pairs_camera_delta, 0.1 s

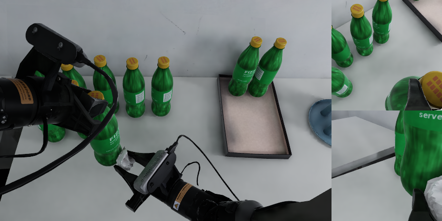R -85 110 593, -82 -36 44, 56 -68 48, 33. L -116 -14 442, 40 -4 91, 80 50 -33, 28. Camera 721, 5 -56 -83

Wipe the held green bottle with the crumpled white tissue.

R: position x=+10 y=+6 z=-1 rotation rx=-1.7 ry=+1.8 rz=-1.4 grip=-6 | L: rotation rx=-0.1 ry=+0.0 rz=-0.1 grip=-28
